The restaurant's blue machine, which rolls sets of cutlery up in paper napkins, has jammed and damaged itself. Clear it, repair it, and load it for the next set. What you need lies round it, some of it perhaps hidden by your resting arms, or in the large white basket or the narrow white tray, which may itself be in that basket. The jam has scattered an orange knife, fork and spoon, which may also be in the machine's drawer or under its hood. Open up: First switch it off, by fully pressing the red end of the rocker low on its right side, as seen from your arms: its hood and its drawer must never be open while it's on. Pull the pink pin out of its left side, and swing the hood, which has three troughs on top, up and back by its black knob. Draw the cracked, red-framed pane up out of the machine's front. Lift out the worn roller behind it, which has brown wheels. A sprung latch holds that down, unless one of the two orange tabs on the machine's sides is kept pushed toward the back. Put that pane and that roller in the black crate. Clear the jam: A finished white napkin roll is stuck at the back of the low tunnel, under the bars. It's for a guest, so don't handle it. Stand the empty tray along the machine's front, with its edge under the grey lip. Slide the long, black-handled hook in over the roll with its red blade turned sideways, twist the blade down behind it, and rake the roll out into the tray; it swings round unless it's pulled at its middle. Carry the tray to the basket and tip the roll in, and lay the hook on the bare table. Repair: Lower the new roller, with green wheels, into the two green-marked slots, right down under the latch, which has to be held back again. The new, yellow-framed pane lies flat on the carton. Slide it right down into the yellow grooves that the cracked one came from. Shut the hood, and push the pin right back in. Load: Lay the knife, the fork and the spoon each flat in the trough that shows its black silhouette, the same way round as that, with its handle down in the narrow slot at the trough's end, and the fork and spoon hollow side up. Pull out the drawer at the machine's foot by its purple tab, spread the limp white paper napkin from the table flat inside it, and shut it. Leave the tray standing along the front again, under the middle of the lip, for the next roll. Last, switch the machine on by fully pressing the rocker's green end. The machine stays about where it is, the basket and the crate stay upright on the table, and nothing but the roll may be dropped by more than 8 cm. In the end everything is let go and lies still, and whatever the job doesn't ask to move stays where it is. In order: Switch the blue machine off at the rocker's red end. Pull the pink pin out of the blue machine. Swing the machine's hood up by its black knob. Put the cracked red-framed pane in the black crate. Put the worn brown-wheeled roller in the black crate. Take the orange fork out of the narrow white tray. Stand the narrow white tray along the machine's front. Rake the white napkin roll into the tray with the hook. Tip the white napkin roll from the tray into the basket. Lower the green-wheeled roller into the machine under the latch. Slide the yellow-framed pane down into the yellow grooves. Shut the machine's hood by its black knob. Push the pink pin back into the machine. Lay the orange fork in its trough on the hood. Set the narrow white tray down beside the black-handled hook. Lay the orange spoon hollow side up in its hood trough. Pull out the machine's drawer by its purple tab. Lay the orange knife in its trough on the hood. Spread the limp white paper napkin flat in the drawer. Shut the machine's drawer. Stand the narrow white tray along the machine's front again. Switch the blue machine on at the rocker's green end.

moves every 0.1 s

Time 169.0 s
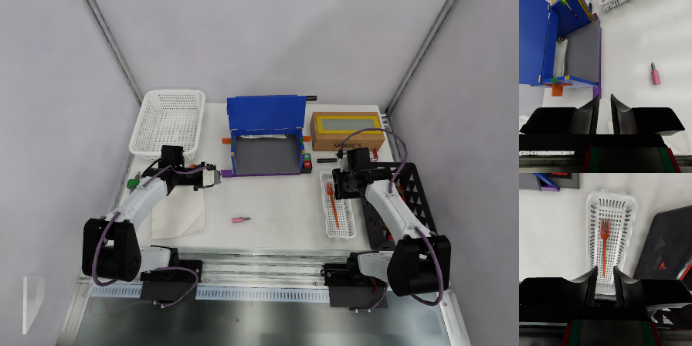C558 R569715361494590543599501512031 L465705371583549526505541409020

R498509502500502498500
R498509502499502498500
R498509502499502498500
R498510501499502498500
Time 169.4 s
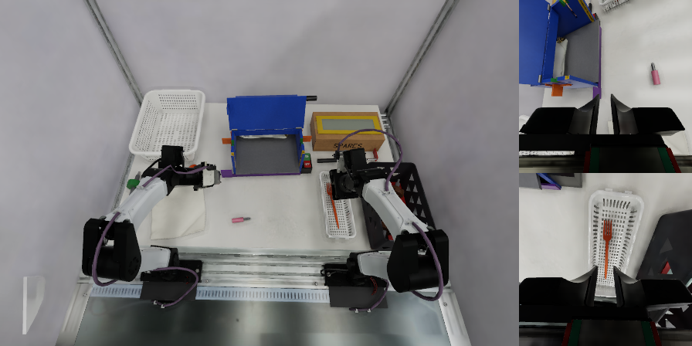C558 R567718362493590542599502513031 L465705371583549526505541409020

R500507501500503497500
R501505500500503497500
R503503501500503497500
R504502500500503498500
